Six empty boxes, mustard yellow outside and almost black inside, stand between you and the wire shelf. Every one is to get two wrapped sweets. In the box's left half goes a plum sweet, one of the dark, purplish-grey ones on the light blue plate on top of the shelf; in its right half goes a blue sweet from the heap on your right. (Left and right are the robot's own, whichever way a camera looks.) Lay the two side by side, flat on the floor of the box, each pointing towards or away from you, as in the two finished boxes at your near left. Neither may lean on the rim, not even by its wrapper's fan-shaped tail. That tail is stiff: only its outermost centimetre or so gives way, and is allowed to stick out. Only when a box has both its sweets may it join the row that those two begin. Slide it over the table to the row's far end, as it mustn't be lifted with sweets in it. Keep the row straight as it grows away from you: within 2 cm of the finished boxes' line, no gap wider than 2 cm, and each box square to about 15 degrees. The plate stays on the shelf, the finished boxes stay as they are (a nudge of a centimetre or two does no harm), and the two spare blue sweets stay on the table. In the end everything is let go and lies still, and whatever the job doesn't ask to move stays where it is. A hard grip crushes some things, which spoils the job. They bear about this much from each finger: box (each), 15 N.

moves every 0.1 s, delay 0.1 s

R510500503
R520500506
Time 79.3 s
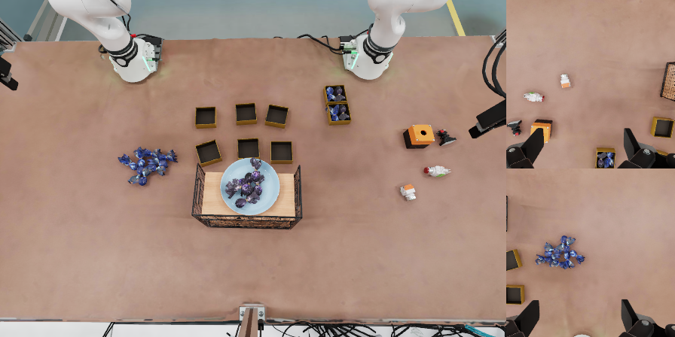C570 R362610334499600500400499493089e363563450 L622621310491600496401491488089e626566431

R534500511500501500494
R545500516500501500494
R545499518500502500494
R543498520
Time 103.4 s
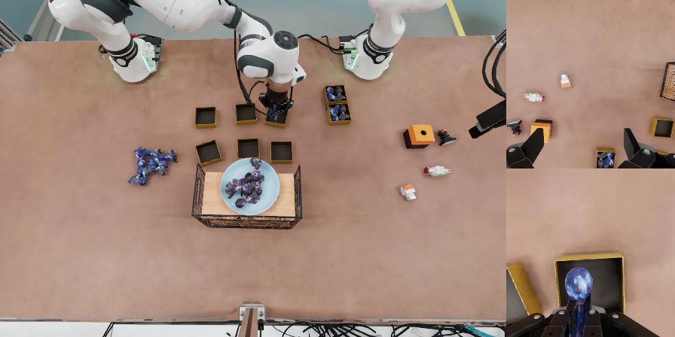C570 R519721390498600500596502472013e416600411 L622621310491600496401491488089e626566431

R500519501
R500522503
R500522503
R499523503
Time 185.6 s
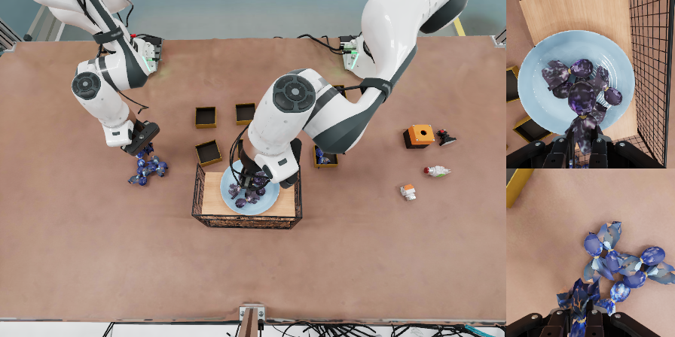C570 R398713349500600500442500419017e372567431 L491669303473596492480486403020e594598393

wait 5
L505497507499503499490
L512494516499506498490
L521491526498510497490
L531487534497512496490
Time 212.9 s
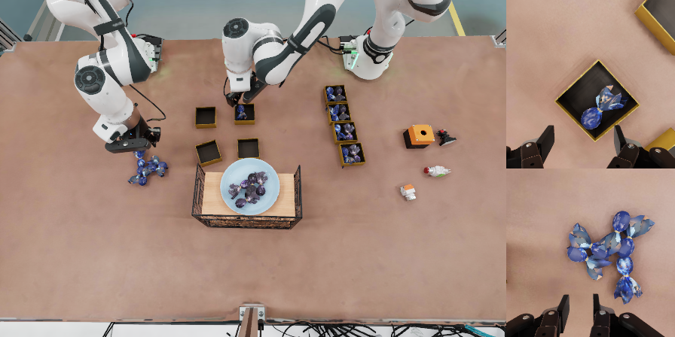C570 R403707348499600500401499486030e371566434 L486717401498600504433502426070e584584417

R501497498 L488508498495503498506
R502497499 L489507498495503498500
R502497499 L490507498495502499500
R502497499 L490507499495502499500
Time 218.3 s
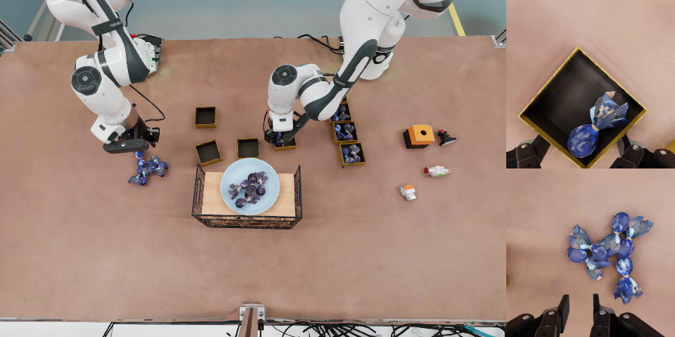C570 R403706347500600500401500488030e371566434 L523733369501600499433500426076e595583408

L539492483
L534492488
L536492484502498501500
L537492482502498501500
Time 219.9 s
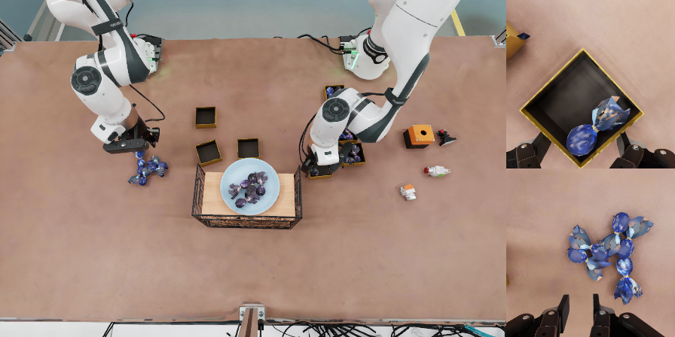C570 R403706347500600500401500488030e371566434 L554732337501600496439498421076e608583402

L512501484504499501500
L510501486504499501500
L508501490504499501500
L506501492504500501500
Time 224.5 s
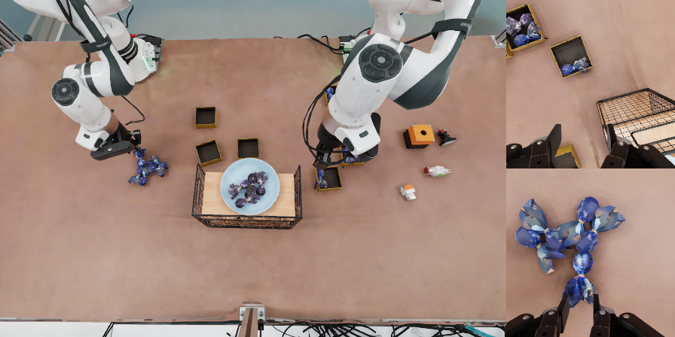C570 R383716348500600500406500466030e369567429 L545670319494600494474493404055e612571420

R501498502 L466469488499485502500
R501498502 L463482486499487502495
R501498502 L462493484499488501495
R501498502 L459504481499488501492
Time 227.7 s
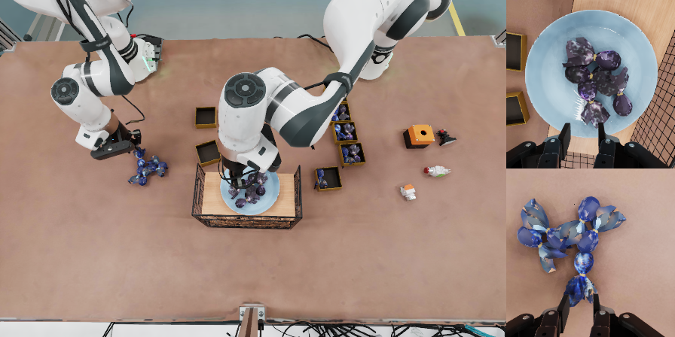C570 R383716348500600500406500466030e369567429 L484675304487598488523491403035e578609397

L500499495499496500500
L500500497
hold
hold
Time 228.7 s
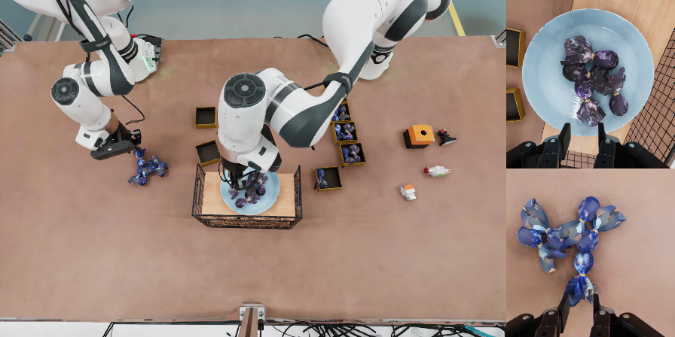C570 R383716348500600500406500466030e369567429 L484675302487598487527490404035e578610397

R503519493500504500500
R503525491500504501500
R502529491501503501500 L505509499501500499500
R501531491 L509518499502499498500
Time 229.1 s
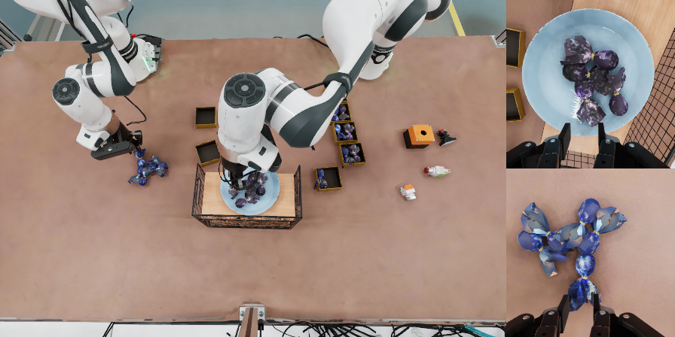C570 R384718348501600499405501470030e370568428 L484675302487598487527490404035e578610397

R500531492 L509526498502498498500
R499529491 L508531497502498498500
R499527490 L504531498
R498527489 L501529497e495507500
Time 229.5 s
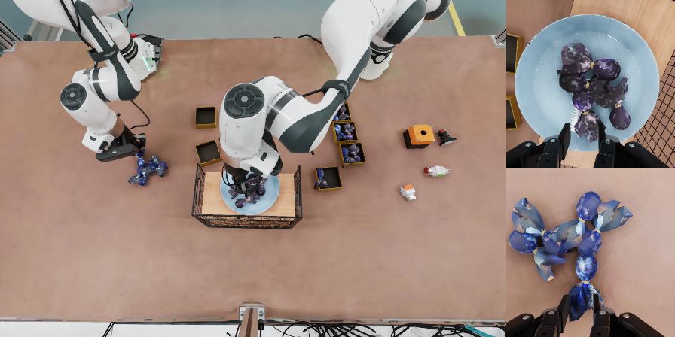C570 R385723349501600500404501472030e372569423 L486682302490599489528492404035e577612396

R498526489 L498525496e494506501
R497527490 L496522496
R497523490 L494514498
R496519490 L495508499500502503500
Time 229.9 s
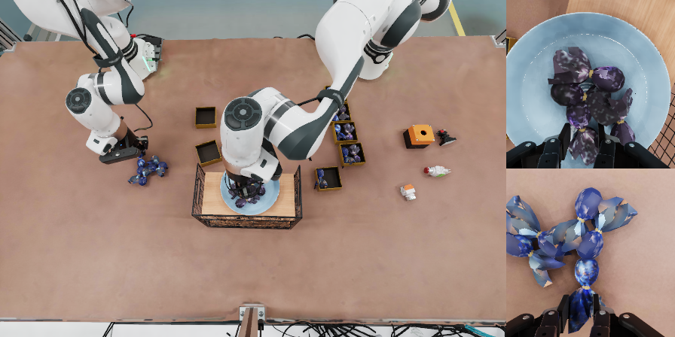C570 R385727348501600500404501473030e374571420 L487689301493599489529491405035e576615396

R496515490 L496503499500502503500
R496512490 L496501499500502503500
R496511491 L496500499500502503500
R496512491 L496500499500502503500
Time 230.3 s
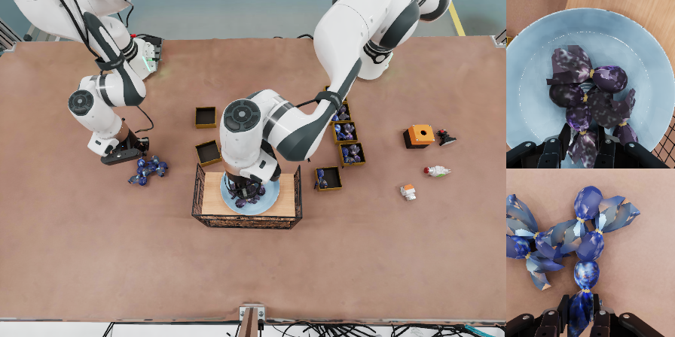C570 R386729348501600500404501473030e374572418 L486690301492599488529491405035e575615396

R496512493 L498501500
R497510495 L500502501
R499507497500500501471 L501502502500500500465
R500502499500500501471 L501501502501500500465
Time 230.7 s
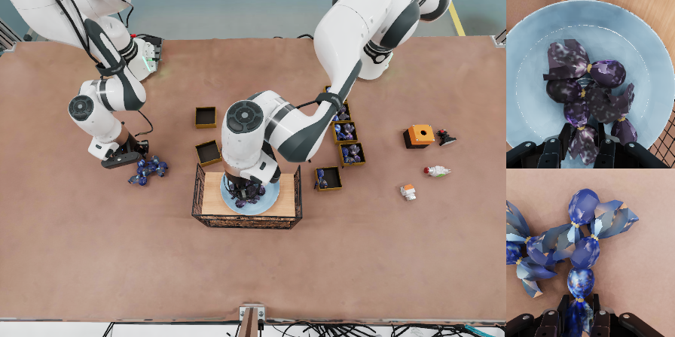C570 R384731346500600501404500471029e375574415 L485691300490599488528492404035e575615396

R501498500500500500472 L501499502501500500466
R501498503500500500485 L502499502500500499481
R501498503500500500485 L502499502500500499482
R500498503500500500485 L502499502500500499482
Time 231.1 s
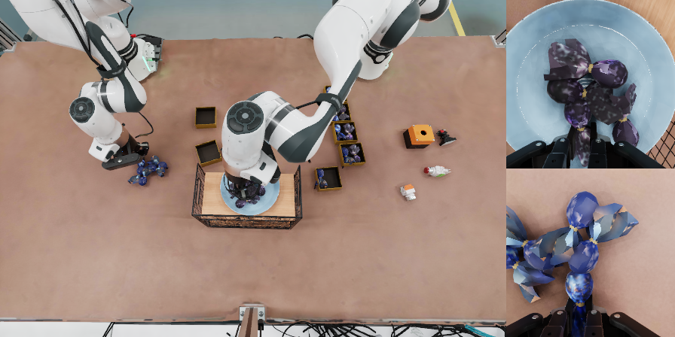C570 R384732345500600500404500471016e375574414 L485691300489599488528492404018e575615396

R500498503 L502499502
R500498503 L502499502
R500498503 L502499502
R500498503 L502499501
R500492503 L502493501
R500486503 L502488501
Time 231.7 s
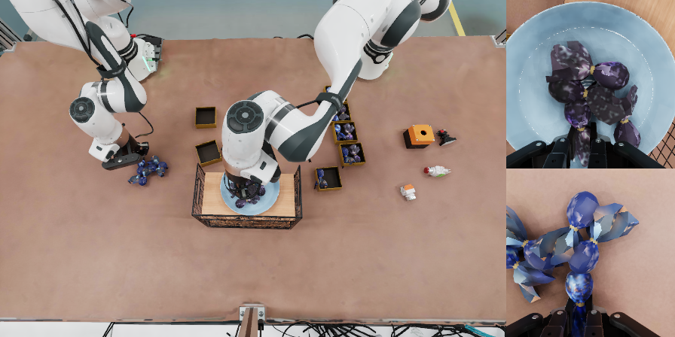C570 R384732345500600500404500471016e375574414 L486691301490599489528492404018e575614396

R500474503 L503476502
R500463503 L504467504
R499453503 L506461505
R497448503 L506458506
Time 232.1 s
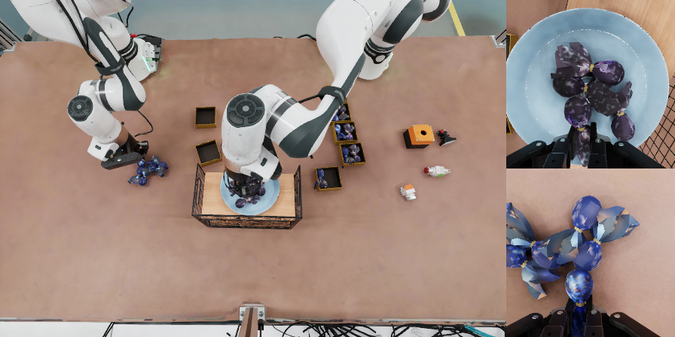C570 R385728345501600501404501470016e374573417 L486685301490599488528491404018e576612397

R495452504 L506464505
R494460505 L504471504
R494473506 L502484502
R494484506 L501493501
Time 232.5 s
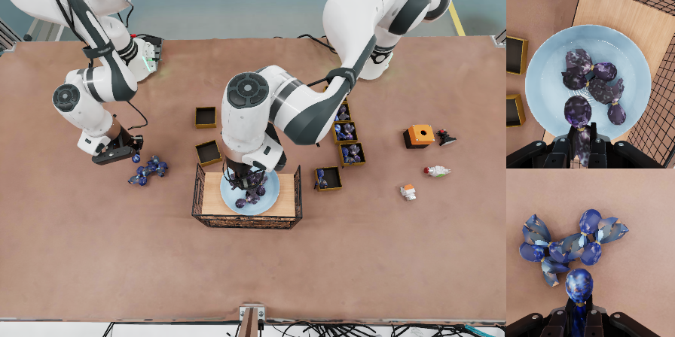C570 R386716345502600500405502470016e371568426 L488674303490599488528491404018e578607398

R494492505
R494495504500501503490
R494495502500501503490
R495494501
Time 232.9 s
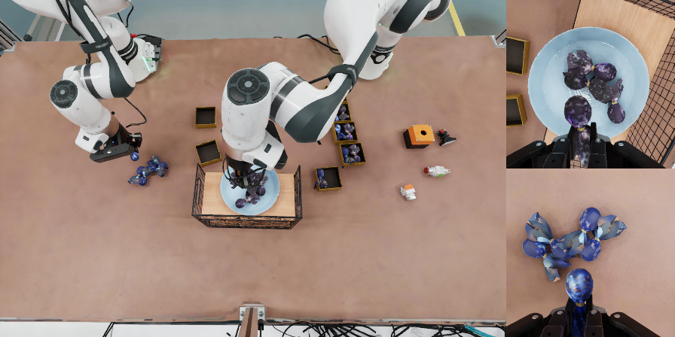C570 R385715346501600500404501470016e370567428 L488673303490599488528491404018e578607399

R497494501
R499495501 L498500498
R500497501 L498500498
L498500498
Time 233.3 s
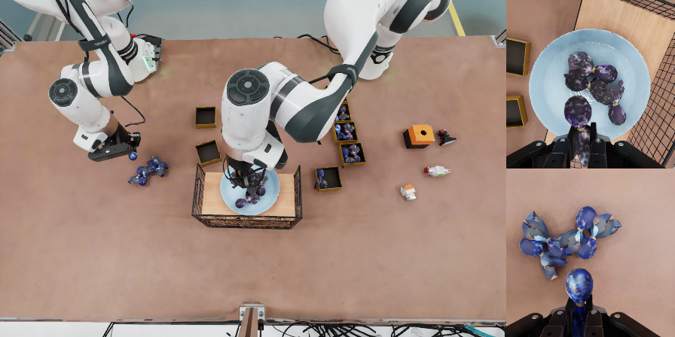C570 R384713346500600500404500471016e369567429 L488673304491599489528492404018e578607399

L497499497
L497500497
L497500497
L497502498e495504502
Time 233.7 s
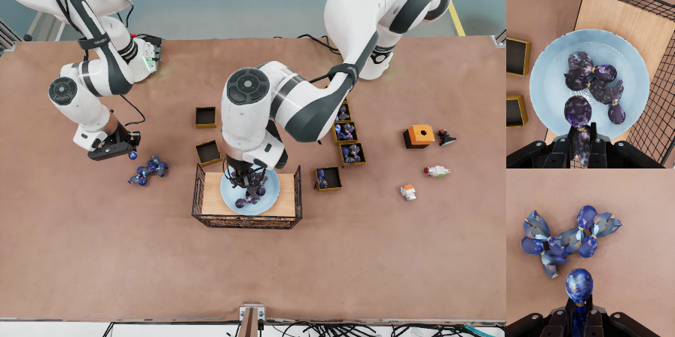C570 R385713346500600500404500471016e369567430 L488672303491599489528492404018e578607399

L498503499e495503502
L499502499
L499500500
hold
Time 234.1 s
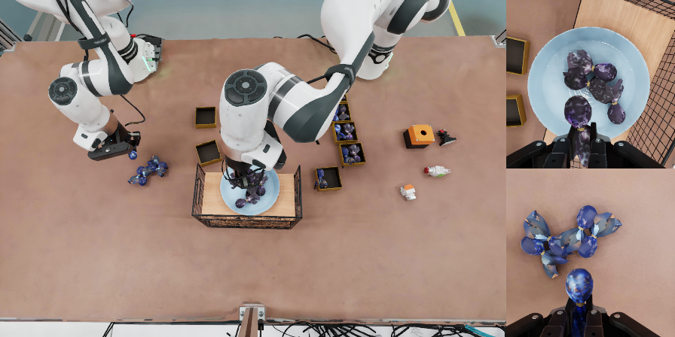C570 R385713346500600500404500471016e369567430 L487673303491599488528491405018e576608399

hold
L502499499
hold
hold
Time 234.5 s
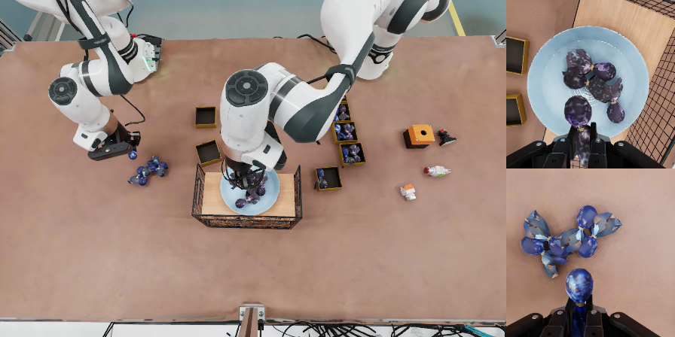C570 R385713346500600500404500471016e369567430 L488673303490599488528491404018e576608399

hold
hold
R509501499500493500490 L508496507500504500490
R518501499500486500490 L516493513501509499490
R526500500500480500490 L528488521501514498490
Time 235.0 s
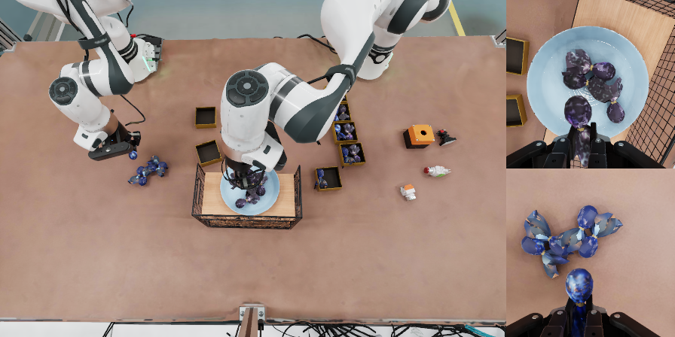C570 R385713346500600500405500469016e369567430 L488673303490599488526491404018e577607399

R529500499500477500490 L539484528501517497490
R525500498500479500490 L540484529501515498490
R524501497500479500490 L544484534502517498490
R523502497500479500490 L545486537502518498490
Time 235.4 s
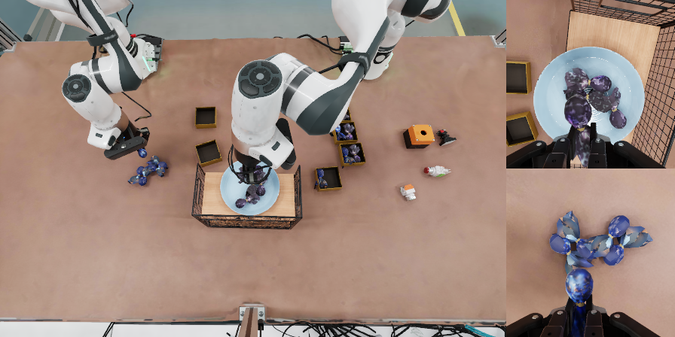C570 R393713347500600500412499452016e371567431 L495669306491599490510491401018e582598403

R521502496501481500490 L540489536502517498490
R523503496501480500490 L541490536502518498490
R524504496501478500490 L542491537502519499490
R522505497501480500490 L538492533501517499490
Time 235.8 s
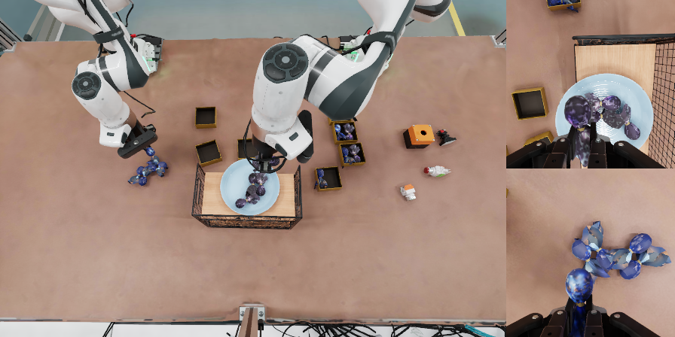C570 R400712348500600499423499437016e372567431 L506665313493600493492492401018e589587408

R524505497501479500490 L541493532501518499490
R525505497501478501490 L543493533501519499490
R522505496501480501490 L538494530501517500490
R526505496502478501490 L538495528500516500490
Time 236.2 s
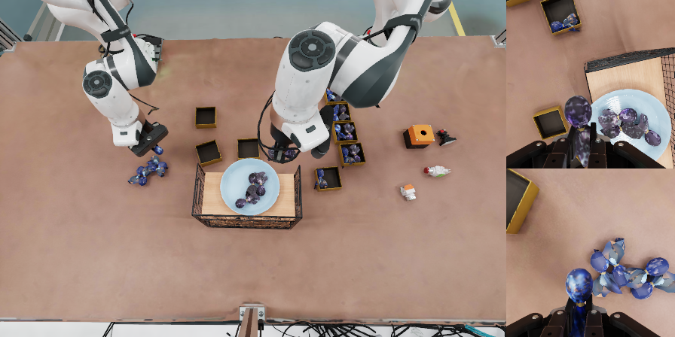C570 R407712348500600498436498423016e374567430 L517662319494600496474495404018e596579414

R529505497502476501490 L539496526500516500490
R533505497502473500490 L540502524500518500490
R535505497501472500490 L541506522500519500490
R535505497501471501490 L541515519500521500490
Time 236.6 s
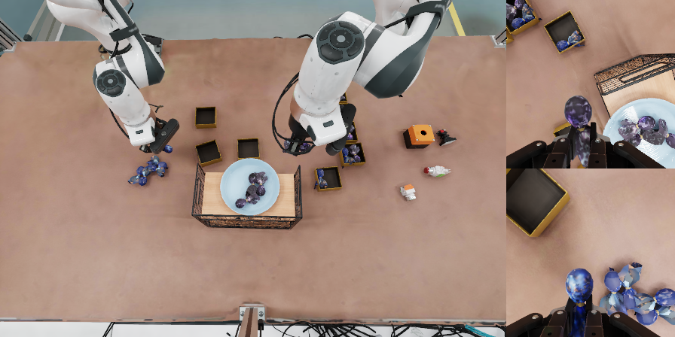C570 R415711348500600498455498411016e376568429 L528661323495600499458496409018e602574418

R535505497502472501490 L542522518500522499490
R526506497502479501490 L531519516500517500490
R525506496502479501490 L528524514500517500490
R525506496502478501490 L528527512500519500490
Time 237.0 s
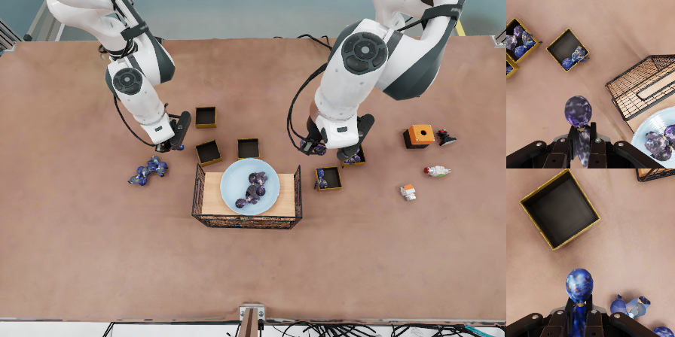C570 R424711349500600498478498403016e379569427 L540667325496600501441498419018e607572421

R522506497502481500490 L523523511500517500490
R525505497502480500490 L524528510500518500490
R527505497501478500490 L524531509500519501490
R523505497501481501490 L520527508500516501490
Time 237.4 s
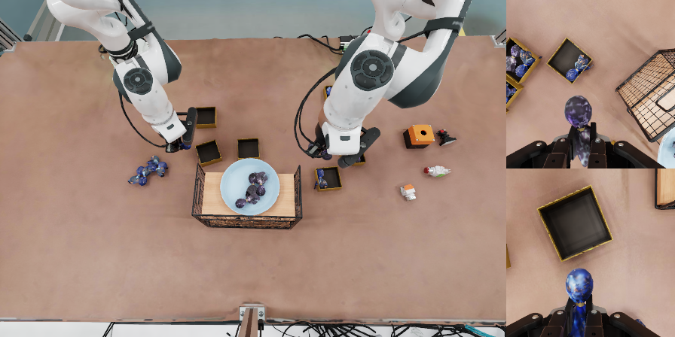C570 R430711348500600497496497400016e381570426 L547675325497600503427500432018e608571421

R525506498502480501490 L521532507500517501490
R526506498502479501490 L521536505501519500490
R524506497502481500490 L517534504500517500490
R526507497502480500490 L517539502501518500490
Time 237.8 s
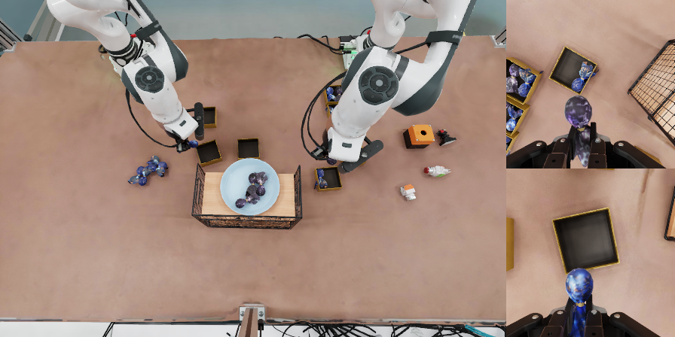C570 R437711349500600497514497401016e383571425 L553683326497600505416501446018e609572419

R526507497502479501490 L517542500501519501490
R524507497502481501490 L516539500501517501490
R526507498502480501490 L517541499501518501490
R528507498502479501490 L517542499501519501490
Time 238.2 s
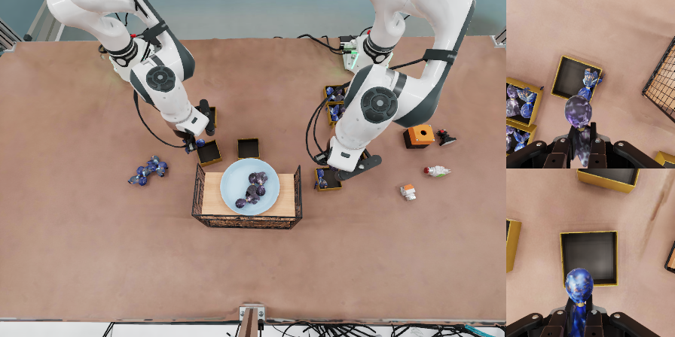C570 R443712349500600497532497405016e385572423 L559694325498600508408502461018e609574415

R526507498502480500490 L515538500500517501490
R527508498502479500490 L515541500501518501490
R528508498502478501490 L516542501501519501490
R525508498502480501490 L515538501501518501490
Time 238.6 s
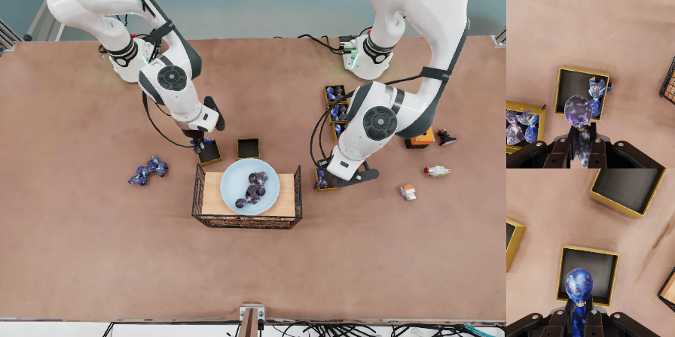C570 R450712349500600497549497413016e387574421 L564706324499599510403501477018e608577410

R529509498502478501490 L514536501500517500490
R532509498502476501490 L513534501500517500490
R536510498502473501490 L508524502499513500490
R538511498502472501490 L504514502499509500490
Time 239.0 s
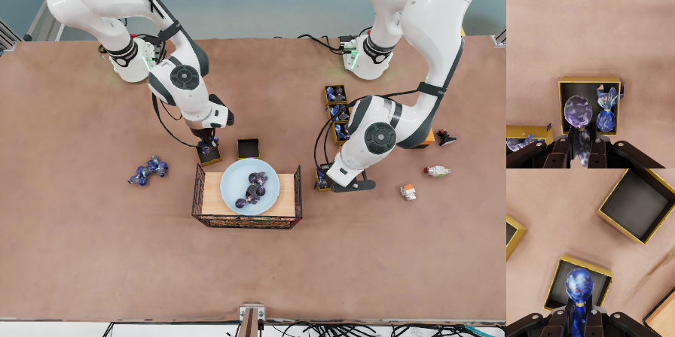C570 R457713350499600496566497425016e390576419 L569716323499599513400500492018e608581405

R539511498502471500490 L501506502499505499490
R539512498502471501490 L500501503498504499490
R539512498503471501490 L499500502498503499490
R539512498503471501490 L499500502498503499490
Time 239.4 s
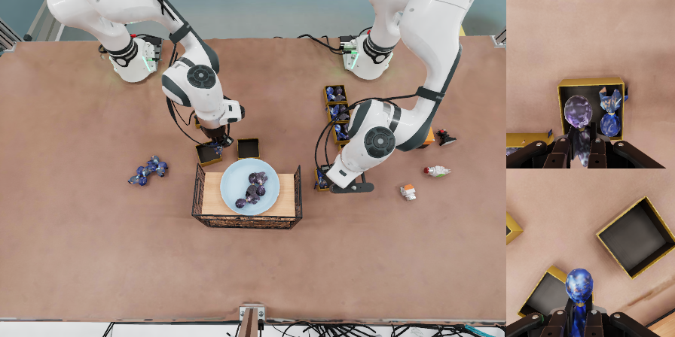C570 R467714350500600495584498446016e393579415 L570719323499599513400499496018e608582404

R540512498503471501490 L501500503498503499490
R539512498502471501490 L502501503
R529511498502479500490 L503500503
R527511498502481500490 L502499503
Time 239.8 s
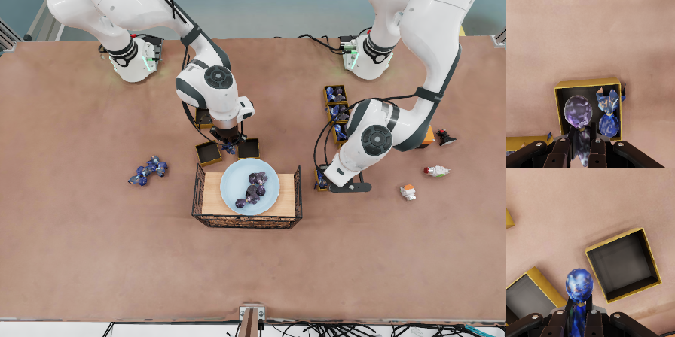C570 R477715350499600495595499470016e397584412 L569719323500599512400500499018e609582403

R524510498502482500490 L501498502
R523509498503482501490 L501497502
R520508499503486501490 L501497502
R519508499503487500490 L501497501
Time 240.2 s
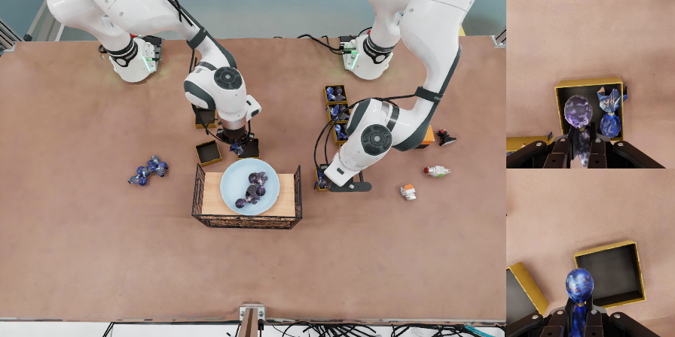C570 R483717350499600495599500485016e400587410 L570719324500599512400500499018e609582403

R517508499502488500490 L500498501
R516508500502489500490
R515508500503489500490
R516508500503489500490
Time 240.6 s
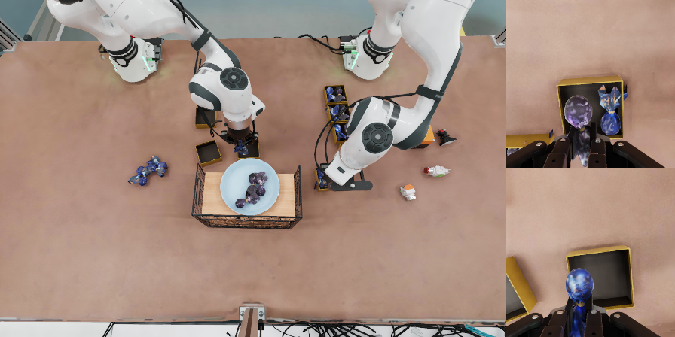C570 R486717350500600495600500495016e401589408 L570718324500599511400500499018e609581404

R516507500503489500490
R513507499503492500490
R510507500503494500490
R507506500502496500490
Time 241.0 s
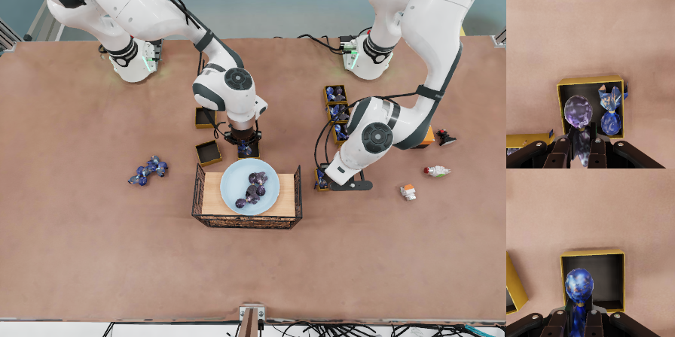C570 R489718350500600495600500501016e402590407 L570719324500599511400500499018e609581404

R506506500502497500490
R505506500502497500490
R505506500502497500490
R505505500502497500490
